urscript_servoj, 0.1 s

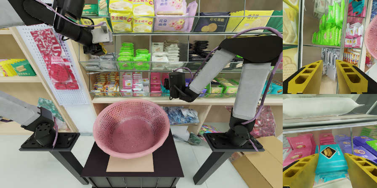R joints 50 104 33 58 61 13, 347 -209 134, 97 -20 -11, -20 -98 -3, 58. L joints -48 67 76 -40 -20 59, 270 181 350, 79 -38 -48, -56 -11 -82, 29. Camera -251 -1 428, 83 0 -55, 0 -100 0
servoj([0.8730, 1.8113, 0.5698, 1.0084, 1.0666, 0.2338]) # right
rq_move(97) # right
servoj([-0.8422, 1.1610, 1.3259, -0.7057, -0.3438, 1.0227]) # left
rq_move(177) # left

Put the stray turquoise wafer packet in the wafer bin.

servoj([0.8757, 1.8321, 0.5694, 0.9928, 1.0691, 0.2179]) # right
rq_move(62) # right
servoj([-0.7564, 1.0410, 1.2491, -0.7139, -0.2401, 1.0417]) # left
rq_move(178) # left
